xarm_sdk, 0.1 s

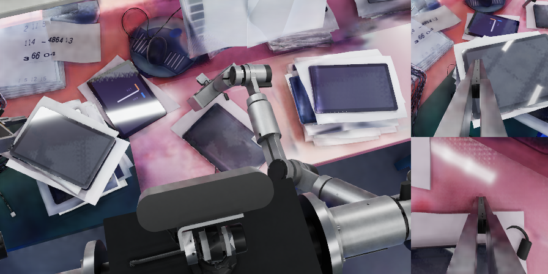R 571 -109 16, 38 21 -90, 50 -86 1, 0. L 498 384 219, 41 -50 -76, -77 -64 0, 0. Camera -84 31 1231, 39 -9 -92, -23 -97 0
right.set_servo_cartesian([571.3, -109.3, 15.8, 179.3, -25.5, 30.5])
right.set_gripper_position(0)
left.set_servo_cartesian([497.7, 384.1, 219.2, -179.9, -40.2, -50.4])
left.set_gripper_position(0)

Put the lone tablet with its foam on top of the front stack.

right.set_servo_cartesian([568.5, -109.2, 14.0, 179.6, -25.2, 30.5])
left.set_servo_cartesian([497.8, 384.1, 219.3, -179.9, -40.2, -50.4])
